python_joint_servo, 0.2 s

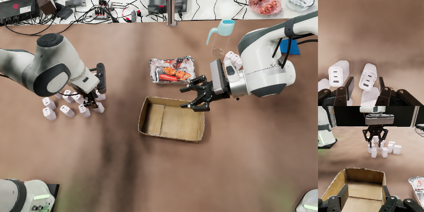R joints 19 17 21 -135 110 136 -153, 368 -44 155, -1 90 -44, 100 1 0, 64. L joints -9 6 -17 -149 4 154 49, 394 334 77, -1 0 -100, -98 -20 1, 48. Camera 7 0 782, 46 7 -89, 4 -100 -5
right.servo_j([0.334, 0.289, 0.364, -2.352, 1.915, 2.373, -2.668])
right.gripper.move(0.064)
left.servo_j([-0.160, 0.104, -0.292, -2.597, 0.074, 2.687, 0.855])
left.gripper.move(0.048)

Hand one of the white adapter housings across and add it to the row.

left.servo_j([-0.129, 0.113, -0.310, -2.602, 0.092, 2.697, 1.142])
